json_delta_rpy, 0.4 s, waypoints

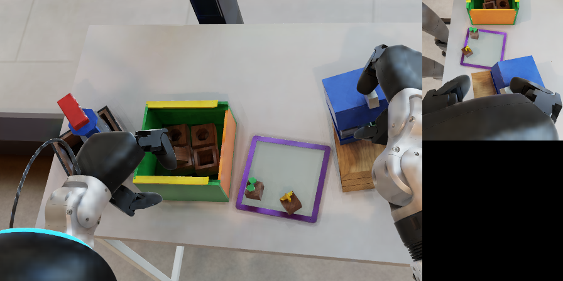R 354 -189 169, -2 58 -81, 100 2 -2, 52, tips -22 54 131, -25 113 125, -51 43 53. L 274 74 113, 1 -49 -87, 94 -30 18, 36, tips 20 58 127, 17 96 125, 47 33 51. Camera 1 -199 854, 40 25 -88, 12 -97 -23

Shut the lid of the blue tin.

{"right": {"position": {"x": -28.1, "y": -13.1, "z": -22.8}, "rotation": {"roll": 0.8, "pitch": -0.8, "yaw": -0.5}, "grip": 0.59, "thumb": {"thumb_x": 0.0, "thumb_y": 0.4, "thumb_z": 0.0}, "index": {"index_x": 0.0, "index_y": -0.1, "index_z": 0.0}}, "left": {"position": {"x": 3.2, "y": -91.9, "z": -23.6}, "rotation": {"roll": 11.7, "pitch": 1.1, "yaw": -18.3}, "grip": 0.35, "thumb": {"thumb_x": 0.0, "thumb_y": 0.4, "thumb_z": 0.0}, "index": {"index_x": -0.1, "index_y": -0.5, "index_z": -0.1}}}
